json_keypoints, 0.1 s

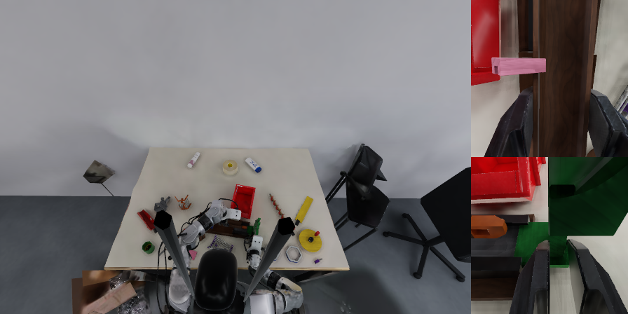R 312 -133 27, 94 -4 -33, -8 -99 -11, 12. L 349 7 79, -2 -24 -97, -100 8 0, 37. Camera -49 -47 1061, 65 3 -76, 6 -100 1
{"right": {"points": [198.8, -128.2, 66.2, 313.4, -117.0, 28.9, 310.9, -148.6, 25.4]}, "left": {"points": [350.8, 35.0, 195.4, 320.2, 8.8, 78.8, 376.9, 4.3, 78.8]}}

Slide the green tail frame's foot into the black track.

{"right": {"points": [199.1, -122.5, 67.0, 313.1, -118.1, 28.6, 311.4, -137.9, 26.3]}, "left": {"points": [350.9, 34.9, 195.6, 338.7, 7.3, 79.0, 358.6, 5.7, 79.0]}}
